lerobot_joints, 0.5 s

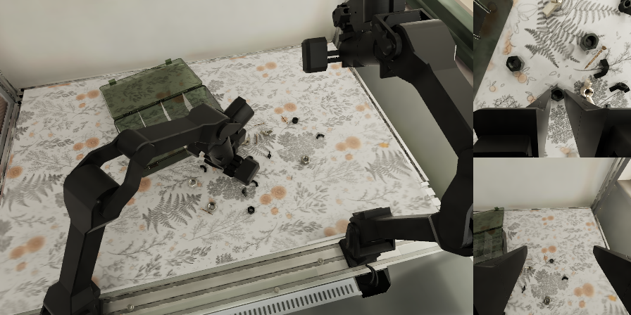R joints -2 71 76 -46 0 1, 353 -315 294, 76 -2 -65, -3 -100 -1, 86. L joints -52 128 96 -49 -1 -6, 287 -55 15, 12 -12 -99, -72 -69 -1, 14. Camera -119 7 716, 52 -12 -84, -23 -97 0
{"right_j1.pos": -1.6, "right_j2.pos": 70.5, "right_j3.pos": 75.9, "right_j4.pos": -45.9, "right_j5.pos": -0.1, "right_j6.pos": 0.8, "right_grip.pos": 100, "left_j1.pos": -52.0, "left_j2.pos": 127.6, "left_j3.pos": 96.3, "left_j4.pos": -49.2, "left_j5.pos": -1.4, "left_j6.pos": -5.8, "left_grip.pos": 16}

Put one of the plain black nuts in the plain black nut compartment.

{"right_j1.pos": -1.6, "right_j2.pos": 70.5, "right_j3.pos": 75.9, "right_j4.pos": -45.9, "right_j5.pos": -0.1, "right_j6.pos": 0.8, "right_grip.pos": 100, "left_j1.pos": -45.7, "left_j2.pos": 126.3, "left_j3.pos": 107.6, "left_j4.pos": -59.5, "left_j5.pos": -1.0, "left_j6.pos": -6.0, "left_grip.pos": 0}
